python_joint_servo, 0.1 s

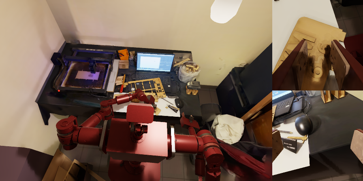R joints 59 -76 -74 -116 37 23 -1, 328 -416 77, 92 -1 -39, -13 -95 -29, 74. L joints 27 114 -8 -41 -85 57 46, 381 -143 27, -13 -56 -82, -97 23 0, 24. Camera -192 6 1268, 53 3 -85, 8 -100 2
right.servo_j([1.035, -1.327, -1.295, -2.026, 0.651, 0.400, -0.015])
right.gripper.move(0.074)
left.servo_j([0.465, 1.986, -0.144, -0.723, -1.481, 1.002, 0.811])
left.gripper.move(0.024)

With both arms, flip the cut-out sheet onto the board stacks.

left.servo_j([0.466, 1.983, -0.143, -0.726, -1.478, 1.002, 0.804])
left.gripper.move(0.031)
